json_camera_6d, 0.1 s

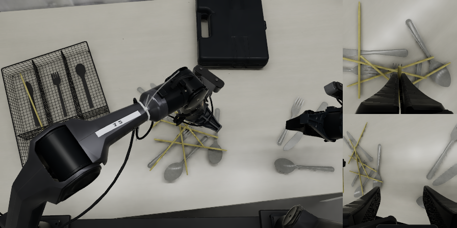R 313 32 750, -51 9 85, 85 22 49, 59. L 59 5 806, 13 25 96, 75 60 -26, 4. Camera 849, 2 -37 -93
{"right": {"position": [0.313, 0.032, 0.750], "rotation": [0.145, -0.972, 0.187, 0.846, 0.220, 0.486], "gripper": 0.059}, "left": {"position": [0.059, 0.005, 0.806], "rotation": [0.645, -0.756, 0.110, 0.753, 0.604, -0.259], "gripper": 0.004}}

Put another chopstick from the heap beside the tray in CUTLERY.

{"right": {"position": [0.313, 0.032, 0.750], "rotation": [0.146, -0.972, 0.187, 0.845, 0.220, 0.487], "gripper": 0.060}, "left": {"position": [0.061, 0.001, 0.799], "rotation": [0.643, -0.761, 0.092, 0.753, 0.605, -0.259], "gripper": 0.000}}
